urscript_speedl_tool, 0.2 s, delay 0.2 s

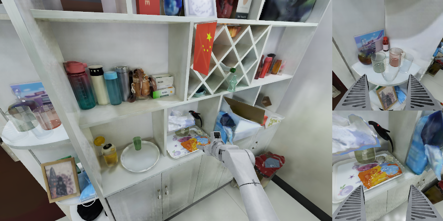R 267 644 627, 3 64 77, 100 -2 -2, 119. L -601 239 314, 28 54 80, 95 0 -33, 109. Base. Camera 788, 0 51 86, 100 0 0

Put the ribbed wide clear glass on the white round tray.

speedl(in_tool([0.000, 0.000, 0.000, 0.00, 0.00, 0.00]), a=5) # right
rq_move(2) # right
speedl(in_tool([-0.012, 0.002, 0.136, -0.11, -0.05, 0.04]), a=5) # left
rq_move(23) # left
set_base([0.000, 0.000, 0.00])
